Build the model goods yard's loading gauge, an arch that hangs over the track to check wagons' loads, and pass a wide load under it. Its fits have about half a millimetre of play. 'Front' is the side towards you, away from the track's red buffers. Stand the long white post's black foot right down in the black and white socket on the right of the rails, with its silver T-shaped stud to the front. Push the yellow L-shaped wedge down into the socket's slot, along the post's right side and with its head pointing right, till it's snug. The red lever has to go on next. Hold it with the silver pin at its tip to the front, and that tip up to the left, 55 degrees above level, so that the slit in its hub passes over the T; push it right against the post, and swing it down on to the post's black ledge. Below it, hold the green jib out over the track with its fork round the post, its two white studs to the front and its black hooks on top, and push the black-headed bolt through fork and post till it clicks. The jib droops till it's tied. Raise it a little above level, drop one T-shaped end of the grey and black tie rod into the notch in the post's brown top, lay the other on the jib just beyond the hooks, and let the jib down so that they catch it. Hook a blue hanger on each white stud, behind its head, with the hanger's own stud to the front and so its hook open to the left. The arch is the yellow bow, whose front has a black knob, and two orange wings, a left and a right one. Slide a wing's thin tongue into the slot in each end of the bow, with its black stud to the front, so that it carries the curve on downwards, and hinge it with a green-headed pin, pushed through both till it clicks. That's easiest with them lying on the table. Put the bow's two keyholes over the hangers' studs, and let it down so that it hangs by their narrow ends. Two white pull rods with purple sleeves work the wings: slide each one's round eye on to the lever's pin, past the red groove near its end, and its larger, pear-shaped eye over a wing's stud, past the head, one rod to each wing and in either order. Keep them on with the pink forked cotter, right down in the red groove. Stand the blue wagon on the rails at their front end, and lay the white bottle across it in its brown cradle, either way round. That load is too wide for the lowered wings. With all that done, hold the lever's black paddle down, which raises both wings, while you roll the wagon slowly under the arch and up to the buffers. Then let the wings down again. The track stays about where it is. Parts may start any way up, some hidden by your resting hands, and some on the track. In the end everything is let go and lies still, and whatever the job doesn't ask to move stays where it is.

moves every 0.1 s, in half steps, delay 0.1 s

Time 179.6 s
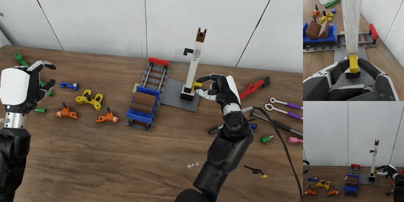C562 R540670353421551535538497592012e525657257 L426647352555558560516422561030e399670241

R498514500498500498493
R498512500
R498510500
R496514501
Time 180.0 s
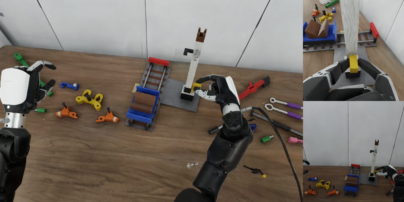C562 R540671353421551534538497592012e525657257 L426647352555558560516422561030e399670241

R498516502
R498516500
R500500500
R500500500
